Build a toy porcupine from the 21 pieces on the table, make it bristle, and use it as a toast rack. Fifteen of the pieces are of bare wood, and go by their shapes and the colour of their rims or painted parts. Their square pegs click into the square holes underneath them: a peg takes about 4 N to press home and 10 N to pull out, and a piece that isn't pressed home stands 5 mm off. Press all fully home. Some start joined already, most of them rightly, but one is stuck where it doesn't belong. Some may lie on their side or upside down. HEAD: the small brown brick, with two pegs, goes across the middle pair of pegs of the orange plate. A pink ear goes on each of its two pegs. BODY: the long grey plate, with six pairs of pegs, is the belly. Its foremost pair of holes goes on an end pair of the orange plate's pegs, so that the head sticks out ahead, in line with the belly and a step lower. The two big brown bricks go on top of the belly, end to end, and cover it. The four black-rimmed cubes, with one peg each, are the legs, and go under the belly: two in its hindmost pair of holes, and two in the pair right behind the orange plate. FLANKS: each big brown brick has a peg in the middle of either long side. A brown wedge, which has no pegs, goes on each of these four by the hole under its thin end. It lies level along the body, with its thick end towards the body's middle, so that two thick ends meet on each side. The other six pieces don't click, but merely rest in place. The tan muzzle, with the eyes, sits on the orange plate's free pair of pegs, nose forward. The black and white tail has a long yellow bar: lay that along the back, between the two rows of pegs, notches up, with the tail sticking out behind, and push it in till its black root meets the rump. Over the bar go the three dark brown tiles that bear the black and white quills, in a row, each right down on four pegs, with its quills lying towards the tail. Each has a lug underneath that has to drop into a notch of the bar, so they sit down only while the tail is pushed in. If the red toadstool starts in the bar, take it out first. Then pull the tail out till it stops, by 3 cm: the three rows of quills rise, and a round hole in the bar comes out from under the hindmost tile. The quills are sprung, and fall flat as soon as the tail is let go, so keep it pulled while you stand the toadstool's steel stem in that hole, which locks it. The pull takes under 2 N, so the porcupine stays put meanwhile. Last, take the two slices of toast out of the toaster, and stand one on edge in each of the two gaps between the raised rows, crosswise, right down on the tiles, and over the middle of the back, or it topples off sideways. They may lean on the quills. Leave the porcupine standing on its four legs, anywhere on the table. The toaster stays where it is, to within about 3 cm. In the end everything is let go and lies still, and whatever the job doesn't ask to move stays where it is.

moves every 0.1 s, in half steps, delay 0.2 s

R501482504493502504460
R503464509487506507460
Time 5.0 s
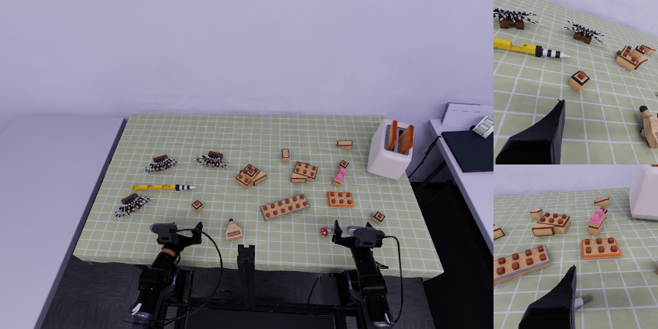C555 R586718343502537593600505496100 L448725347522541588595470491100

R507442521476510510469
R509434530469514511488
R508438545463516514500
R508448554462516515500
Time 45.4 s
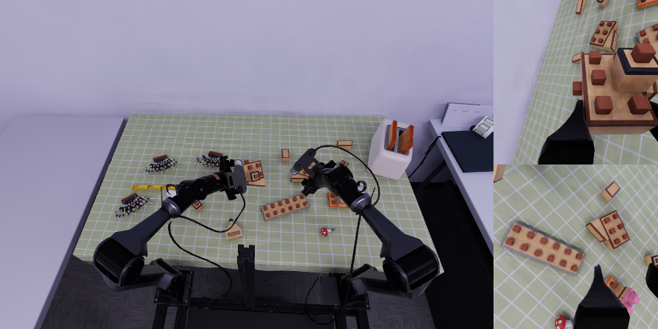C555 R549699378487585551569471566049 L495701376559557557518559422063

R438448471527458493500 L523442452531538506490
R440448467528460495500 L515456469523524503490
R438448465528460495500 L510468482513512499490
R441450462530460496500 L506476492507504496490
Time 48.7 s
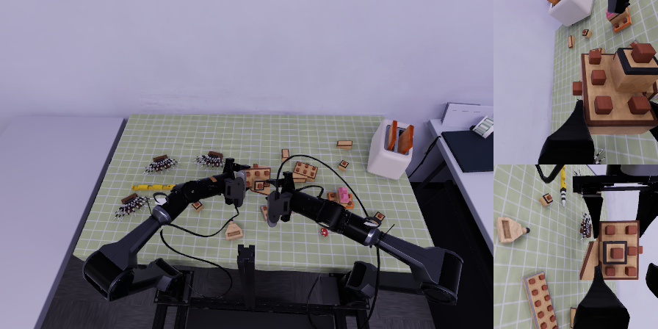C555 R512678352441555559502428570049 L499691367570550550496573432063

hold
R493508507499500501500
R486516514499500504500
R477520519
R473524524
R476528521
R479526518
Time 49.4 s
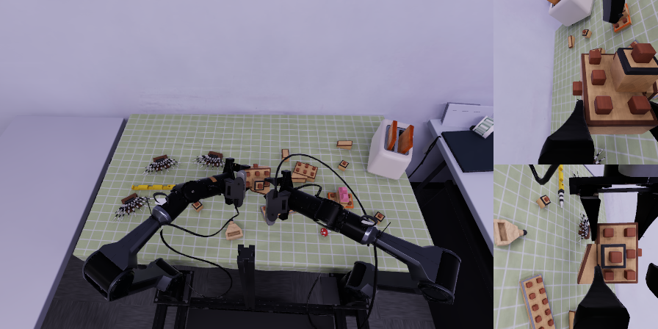C555 R510679354440554559503428569049 L499691367570550550496573432063

R484520513
R486518511
R487518513
R487518513
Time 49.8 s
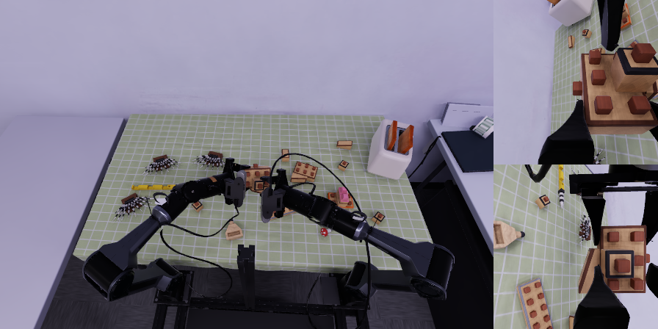C555 R508681356440555559503428569049 L499691367570550550496573432063

R487516513
R487514510
R490510507
R493508504
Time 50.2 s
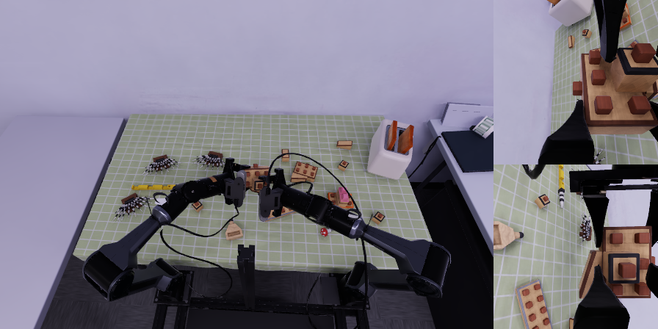C555 R506683358441555559503428570049 L499691367570550550496573432063

R496506504
R496506504
R494506503
R496506501
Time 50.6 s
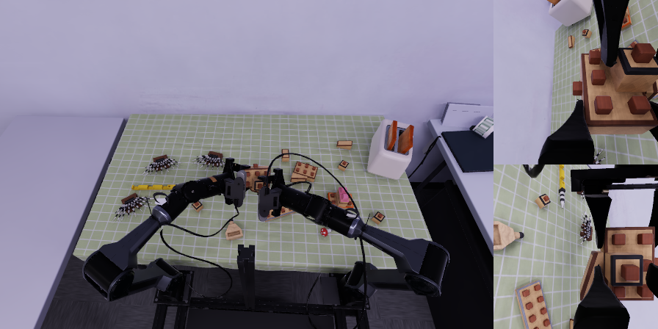C555 R506683358441555559503428570049 L499691367570550550496573432063

R497506500500502500460
R500504500500502500460
R500504500500500500466
R500504500499500499471
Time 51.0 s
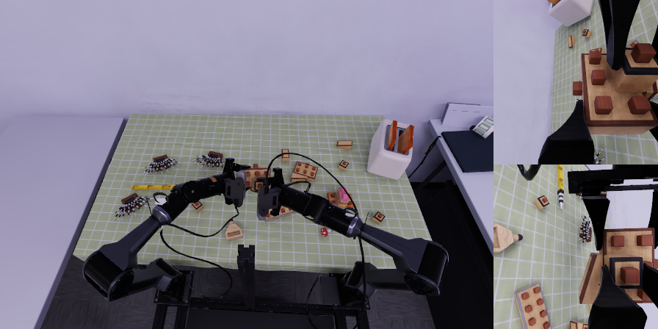C555 R505683359440554559504428570033 L499691367570550550497573432063

R500504500500498497471
R500504500500500497471
hold
hold
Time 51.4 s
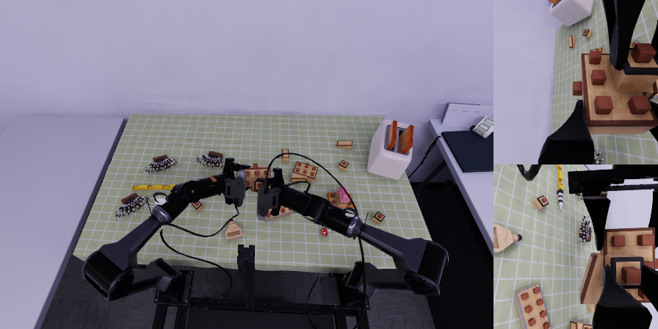C555 R505683359440554559504428570030 L499691367570550551497573432063

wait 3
R501492496501500501490 L493512507500498503490
R500480492503500503490 L486522517500494506490
R500474492504500504490 L481528521500494508490
R502468490504498507490 L480532525500492508490
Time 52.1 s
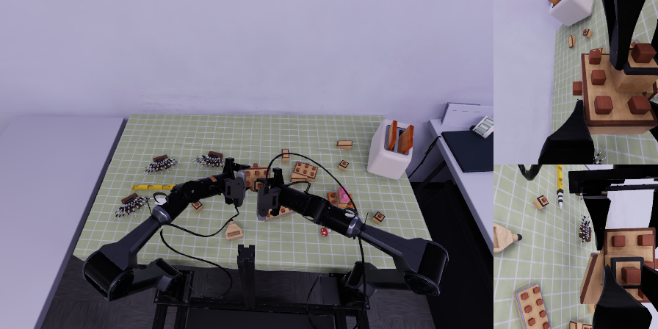C555 R505683359440554559504428569030 L499691367570550551497573432063

R500462492506498509490 L474538531500490511490
R499454490508496511490 L468542536501488513490
R499448490508496511490 L466546539501486516490
R499444487510496513490 L461550543501486516490
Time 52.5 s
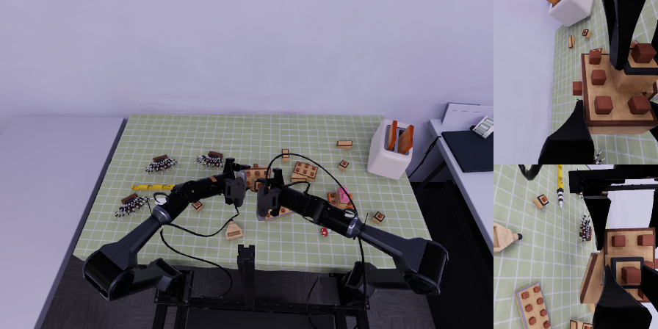C555 R505684359441554560504428569030 L499691367570550550496573432063

R499444487510496513490 L463548542501486516490
R499440487508496514490 L458548543504486516490
R499436487510496516490 L456550546504484516490
R499436487510496516490 L454552547504484518490
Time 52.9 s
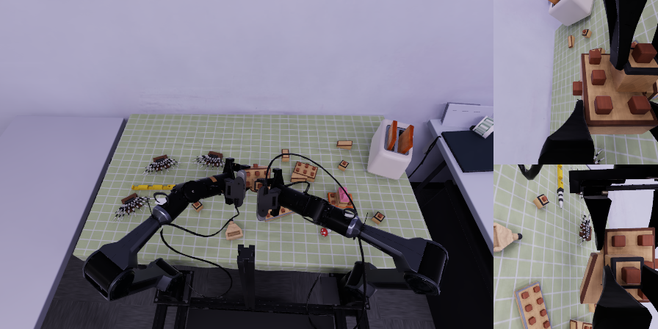C555 R505684359441554560504428569030 L499691367570550550497573431063

R497432486511496517490 L451556550504482518490
R499426484512496519490 L448558553505482520490
R499426484512496519490 L447560554505482520490
R499430487511496517490 L456554546504486518490
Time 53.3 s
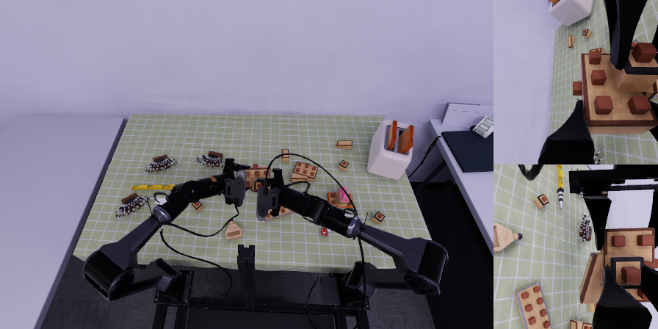C555 R505683359441554560504428569030 L499692368569551551497573431063

R499454493508496511490 L481528515501496510490
R499466496506498509490 L493514504
R499468496506498509490 L494514503
R500468494506498509490 L494514503
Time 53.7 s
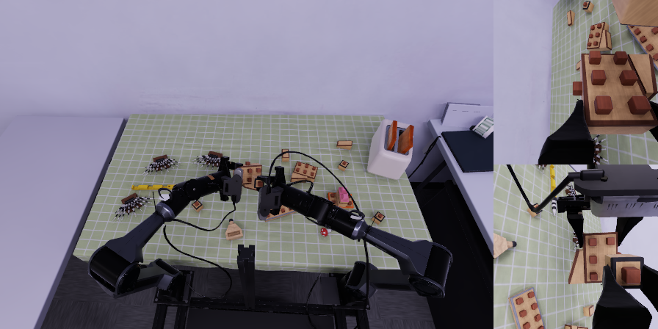C555 R505678357438549561507426567030 L493699375561555557497574432063

R499474496504498507490 L494514503
R499482496503498506490 L494512503
R497490497 L496510501
L499506501
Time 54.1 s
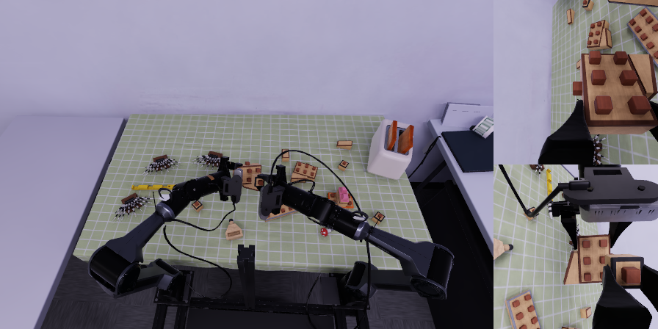C555 R505674357436546561509425566030 L492700375560556557496574433063

hold
hold
hold
hold
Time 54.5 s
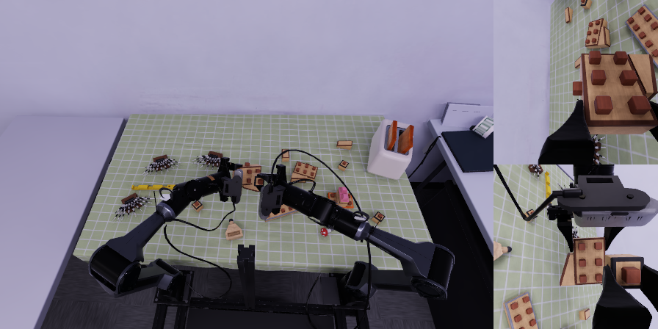C555 R505674357436546561509425565030 L492700375560556557495574432063

R494520506490504498490 L486494514504492501490
R489540511482510496490 L468490528508484503490
R483564520472516494490 L450482543518478507490
R481584524462520492490 L441474552525474509490
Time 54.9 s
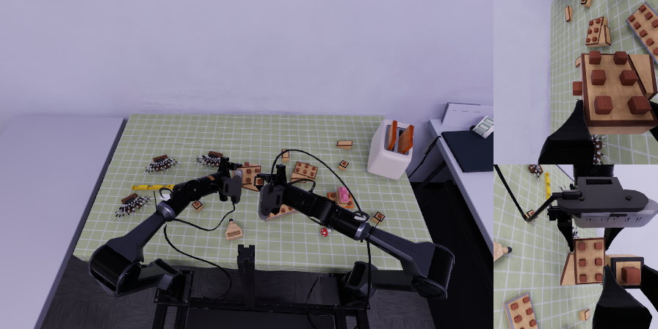C555 R505674357435546561509425566030 L491700376559556558495574433063

R483592528461522491490 L437464553532476510490
R483592525461522491490 L437454550537478512490
R483592525462522492490 L439444546541482513490
R486592525462522492490 L444436543545484512490
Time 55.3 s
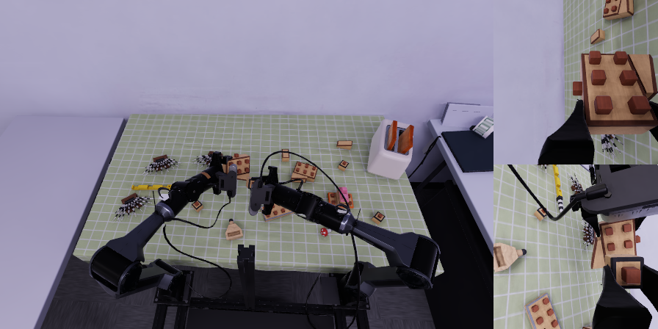C555 R500684360441558557513438577030 L482699385547552572497582443063

R487590527462522492490 L451428536548490512490
R486590525462522492490 L457422531549492513490
R486592525462520492490 L467416521552498513490
R487592524463520491490 L474414514552502516490
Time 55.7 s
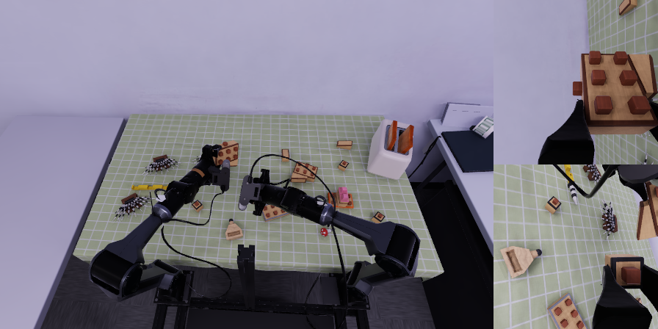C555 R495697364448569550520453586030 L473691394537537585493592463063

R488592522463520491490 L489412503554508515490
R488590522463518491490 L499412493551512512490
R490590521465518492490 L513420482548518512490
R490592521465518492490 L520426472545524512490
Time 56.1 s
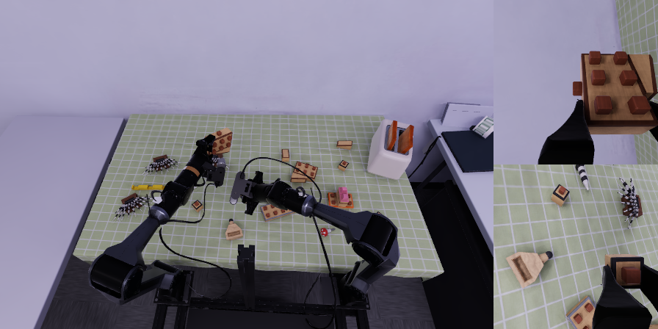C555 R491709369454579541528469591030 L468681398535517592483598488063

R490592518466518491490 L532440461542530512490
R491592517465516490490 L540450452539534512490
R494586514466516491490 L545464445528538509490
R497576511470514493490 L545476445518536504490
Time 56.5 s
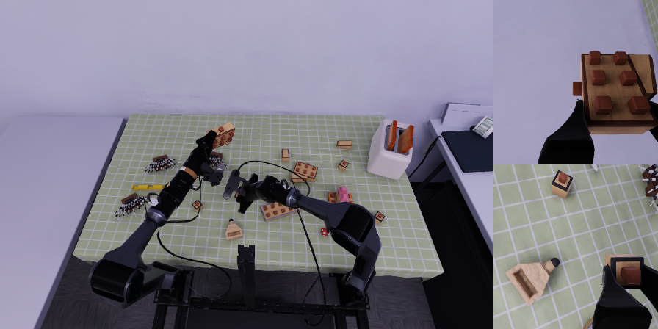C555 R487722373459586530536485592031 L471671396546499589475596514063

R500564508476512493490 L539484448513532502490
R504544504483506494490 L526488464507522499490
R507538502485506493490 L512488480504512499490
R510538502486504494490 L503486489
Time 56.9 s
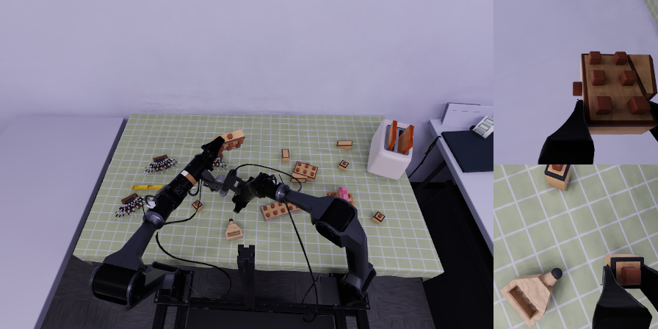C555 R485733375462590521542496591031 L478669389562493578475593528063

R510538502486504494490 L499488493
R510536502487504493490 L500486494
R508534500489504494490 L500484494
R510532499489504494490 L500486494
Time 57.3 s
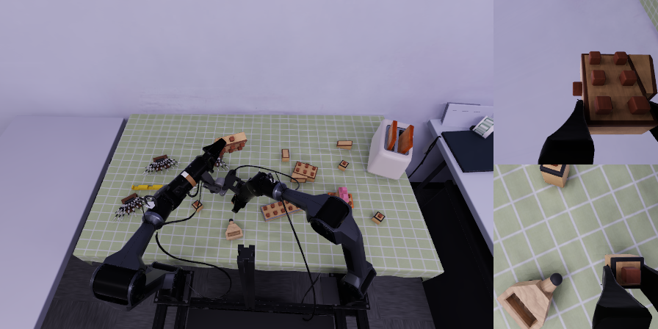C555 R484737376463591517544501590031 L479669388565493576475592529063

R510532499489504494490 L500490497
R511528500489504494490 L500494497
R513524499492504494490 L500496500
R514518497493502493490 L500496500
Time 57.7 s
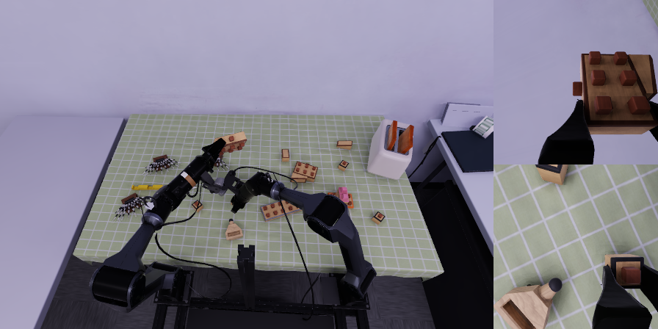C555 R483740377464592515546504589031 L479668387565492576476592530063

R514514497494502494490
R514514497494502494490
R514514497494502494490
R511512497494502494490
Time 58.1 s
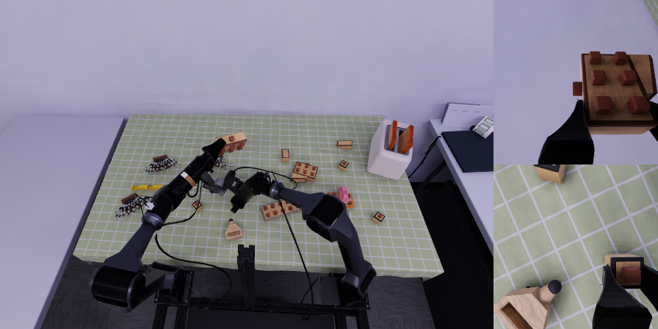C555 R483740377464592514546505589031 L479667387565492576476592530063

R507508499
R504504499
hold
hold
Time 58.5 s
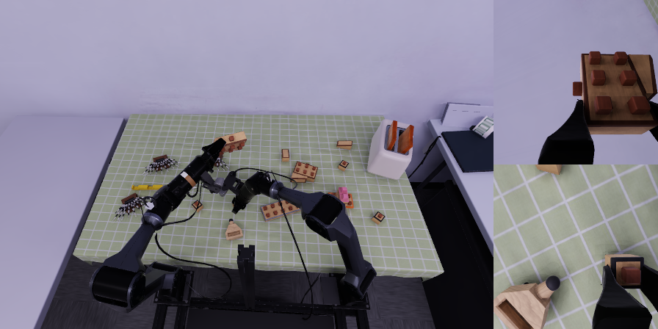C555 R485742377466593512547506588031 L479667387565492576476592530063

hold
R503502503
R504506504500502497490
R504510504
R501512501
R503512500
R503512500500498497490
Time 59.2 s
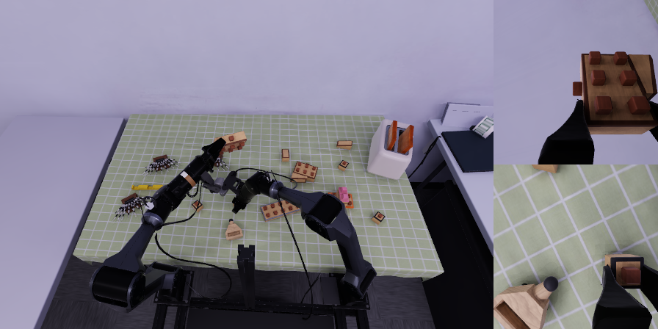C555 R485743377467594512548506588031 L479667387565492576476592530063

R501510501
R500508500
R500504500
hold
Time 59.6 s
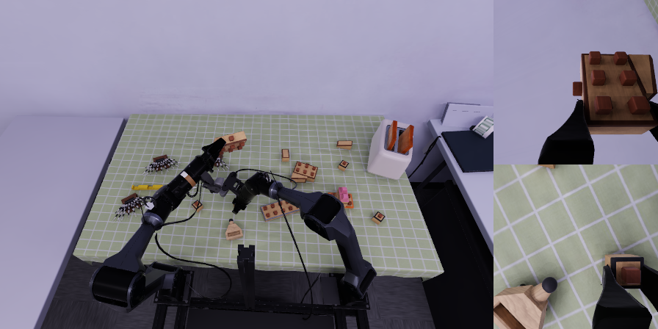C555 R485745377468594511548506587031 L479667387565492576476592530063

hold
R500500500501498499515
R500500500501498499515
R500500500500500500512
hold
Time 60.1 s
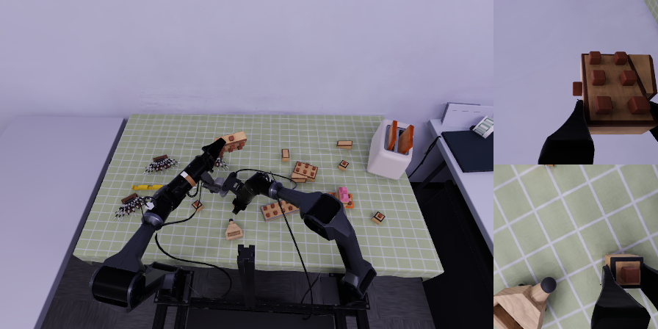C555 R485745377468594511548506588038 L479667387565492576476592530063

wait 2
R503488497
R507478496
R517454492
R526430492500504503500
R541434516503516503510
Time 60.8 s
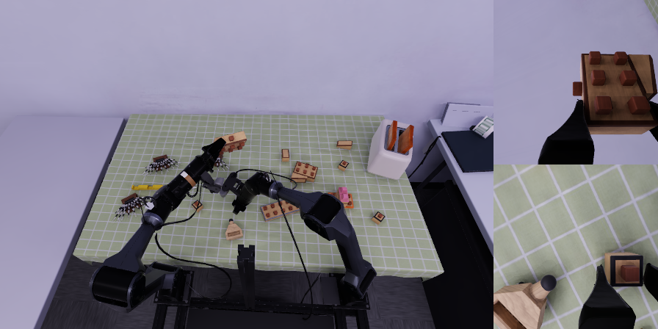C555 R486744376469594511548506588044 L479667387565492576476592530063

R555452539503526503510
R564476555504534501505
R570486560504536501500
R567492563504538501500
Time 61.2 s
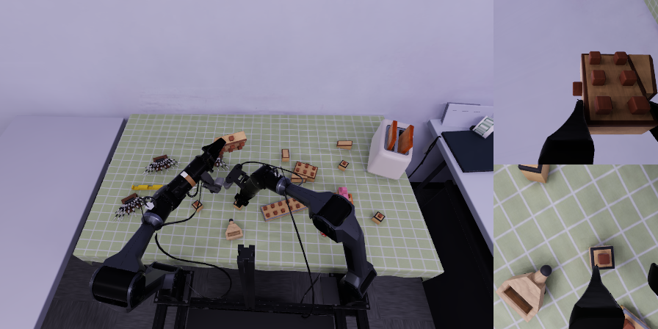C555 R491734380468593515555505584053 L479667387565492576476592530063

R563490567507538504500
R560492570507538504500
R560492570508536506500
R558494572508536506500
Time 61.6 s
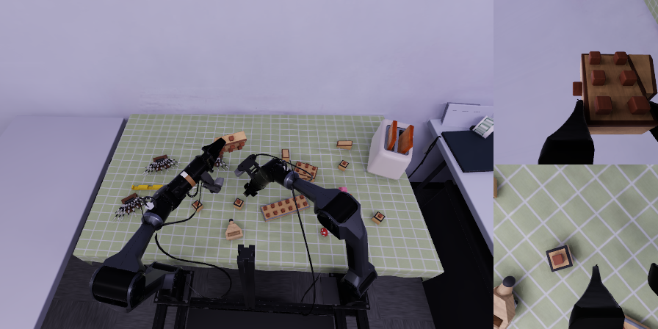C555 R502733391472593523571504571053 L479667387565492576476592530063

R557496576508536506500
R556498577507536504500
R556500577507536504500
R554500576508536506500
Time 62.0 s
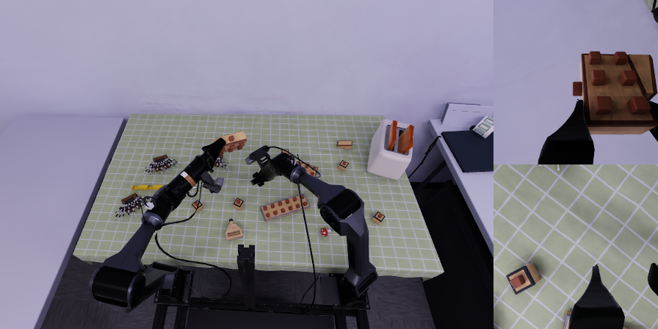C555 R512732402476592531583503555053 L479667387565492576476592530063

R554502576508536506500
R554502576508536506500
R556504577508536503500
R556504577508534503500
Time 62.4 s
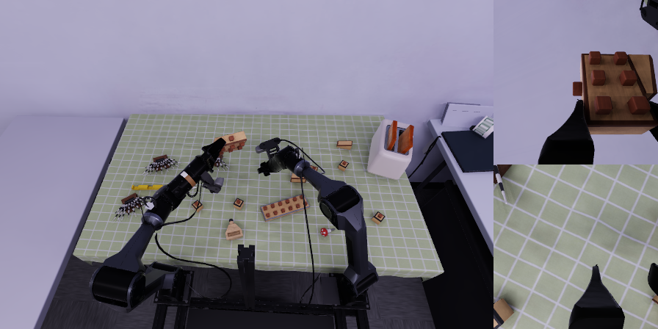C555 R521733413481590538593504537053 L479667387565492576476592530063

R556506574507534504500
R539506549504524501500
R536508543503522503500
R533508540503520500500
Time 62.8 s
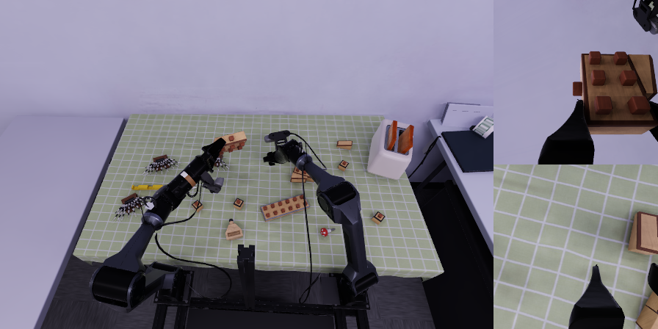C555 R529734426487588545598504520053 L479667387565492576476592530063

R535508542503522500500
R528506529501516501500
R525506523501514501500
R521506522501512501500
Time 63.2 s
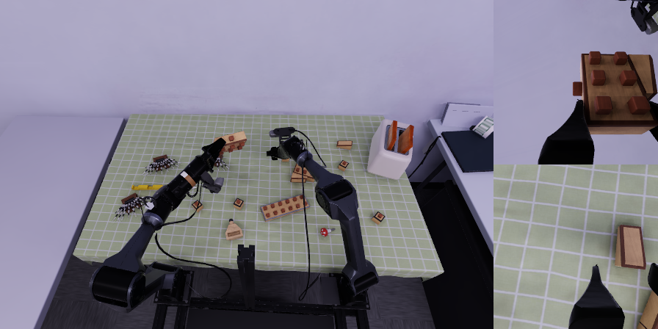C555 R534736433492587548600505507053 L479667387565492576476592530063

R519508523501510499500
R520508520501510499500
R518506519500508500500
R518506516500508500500
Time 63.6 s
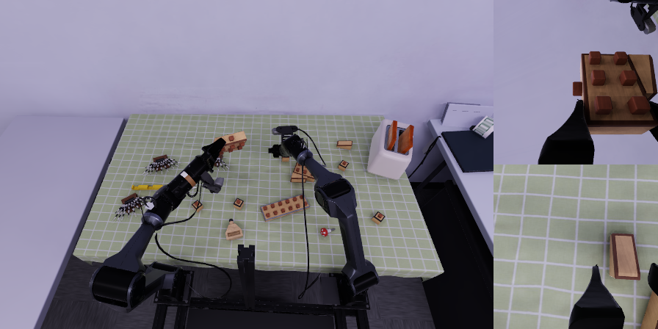C555 R536737436494587549600506503053 L479667387565492576476592530063

R518504516500508500500
R517504514500510500500
R513502510500506500500
R510502504
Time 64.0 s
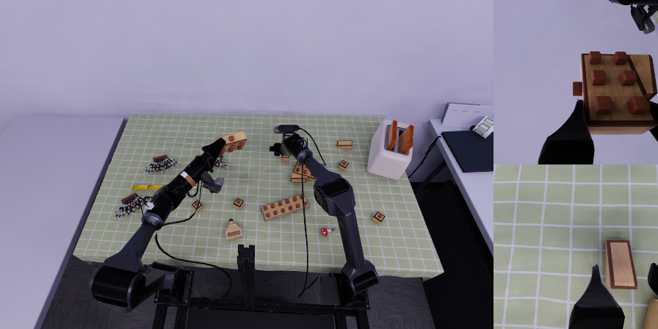C555 R538738438495587549600506499053 L479667387565492576476592530063

R508500503
R507500502
R507500502
R507500502
R504500501
hold
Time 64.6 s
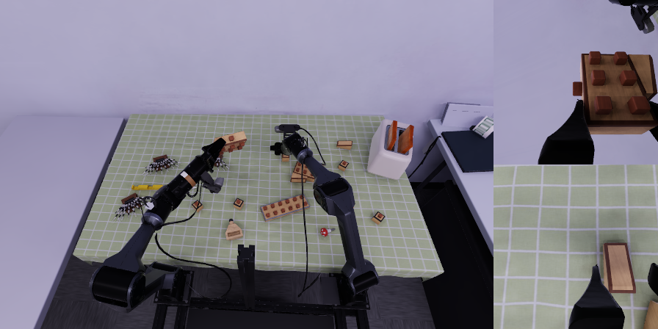C555 R539738439496587550600506498053 L479667387565492576476592530063

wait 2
R501510504
R500520508501500499500
R500528514
R498528518
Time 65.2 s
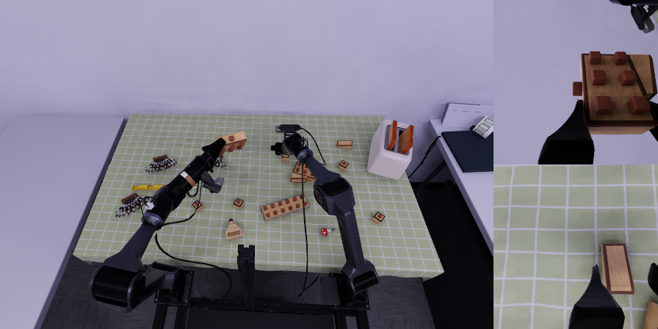C555 R540740439497587549600505497053 L479667387565492576476592530063

R497522523
R495516521
R496510518
R496506515
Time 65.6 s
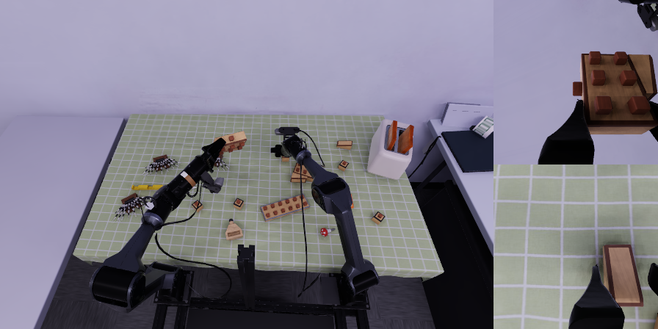C555 R540745441498588548600504497053 L479667387565492576476592530063

R496508515
R496508515
R496506515
R496504513
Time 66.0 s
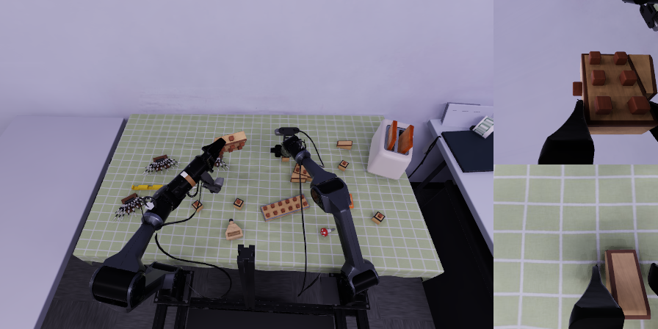C555 R540747442498587549600504497053 L479667387565492576476592530063

R496500510
R496498507
R494496508
R494496508
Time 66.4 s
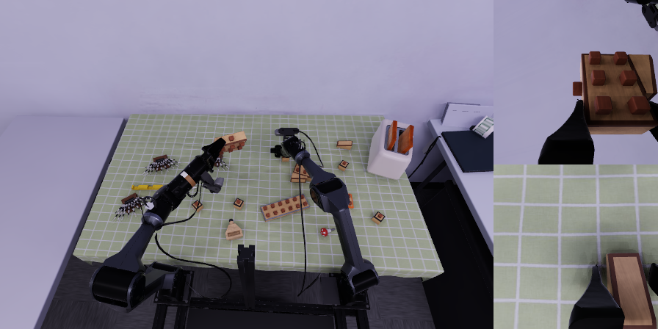C555 R540749443498587549600504496053 L479667387565492576476592530063

R496494507
R496496504
R496496504501498501460
R497496503501498501460
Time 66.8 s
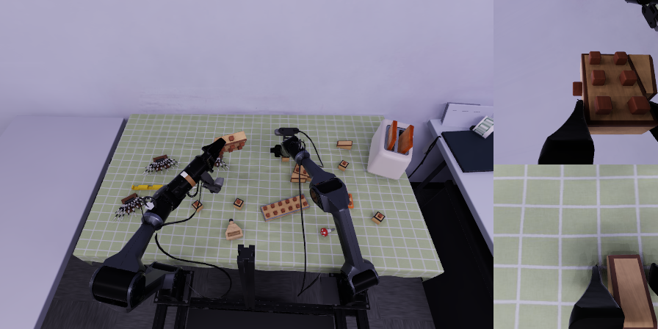C555 R540748444498587549600505496053 L479667387565492576476592530063

R499498501500500500461
R497500500500500500470
R497500500501500501470
R499500499499500501470
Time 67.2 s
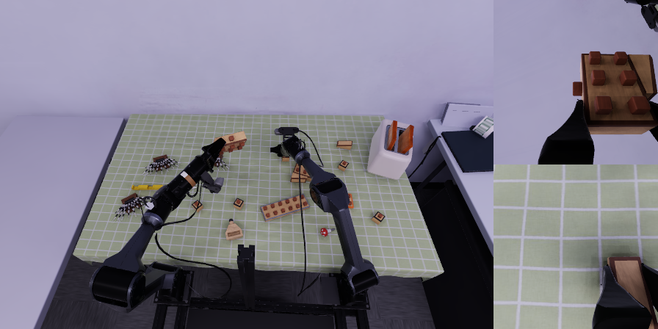C555 R540748444497587550600505497031 L479667387565492576476592530063

hold
hold
hold
hold
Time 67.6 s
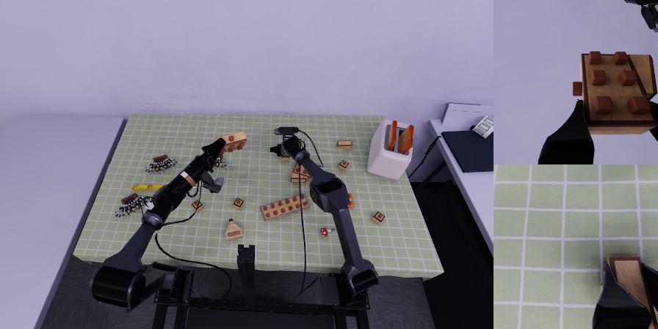C555 R539748445497586550600505497031 L479667387565492576476592530063

R501488499 L510516502494506503490
R501476501 L520532503490514504490
R496458490499486496490 L530556505484522507490
R492444480496474493490 L538572505480528508490
R482434464493464493490 L542580503479530510490
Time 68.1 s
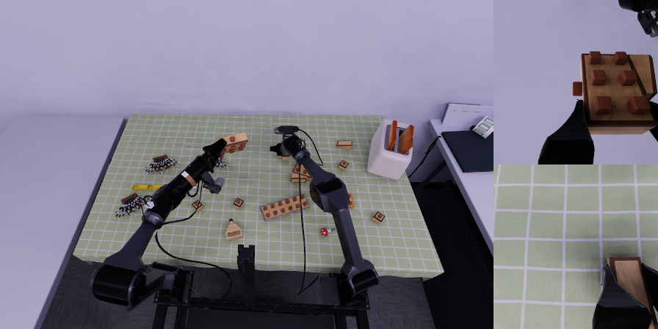C555 R539746445496587550600505498031 L480669387567494574477593529063

R477428456493460496490 L542580501477532511490
R474432447493460498490 L542578501479532510490
R473438443493462501490 L544578499479532510490
R470442440493464504490 L544580499479532510490
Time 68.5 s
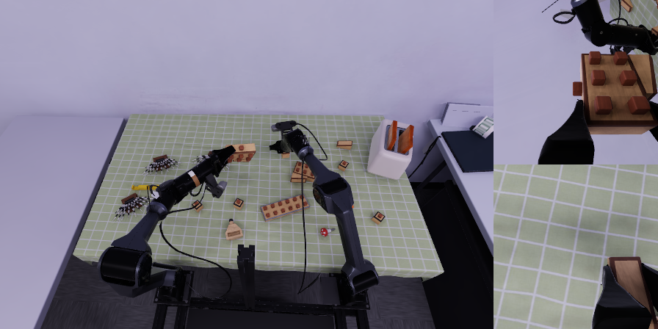C555 R536735440490588546598503517031 L487681387578505562476595521063

R468444439493464507490 L542580498479530510490
R468444436494466508490 L542580498476530510490
R468444436496466510490 L543582495476532510490
R468444433496468510490 L545582492476534510490
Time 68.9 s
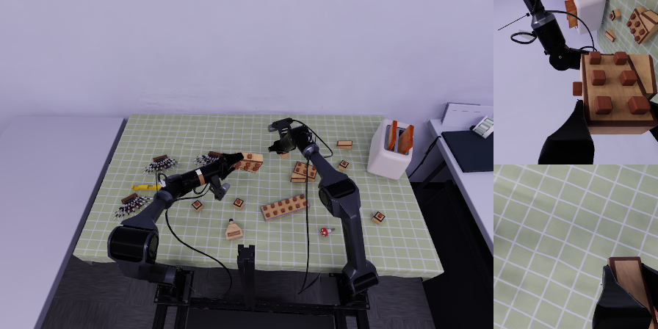C555 R531725432478589540593506537031 L493693388586516548474596514063

R468446433497468511490 L545580489476536510490
R468448433500468511490 L533556491482526507490
R467450432500466511490 L519532488490514504490
R466450430501466513490 L510516487496508501490
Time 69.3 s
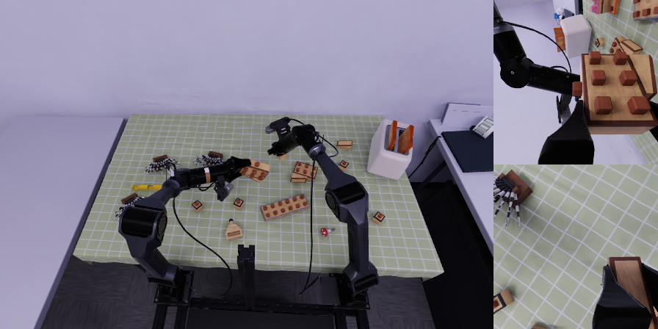C555 R525716422466588534584512553031 L499705388591525532471595507063

R466448427501466513490 L507510490497506500490
R466448427504466513490 L507510490
R467450426505466514490 L506510492
R466452425507466516490 L504510493
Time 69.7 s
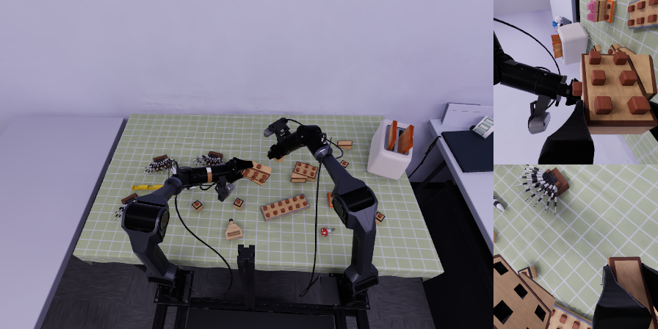C555 R521707412454584528572517567031 L500707388592527528471595506063

R464452423510464516490 L503506494
R464454423511462514490 L501504496
R468456427511464514490
R475470443508472511490
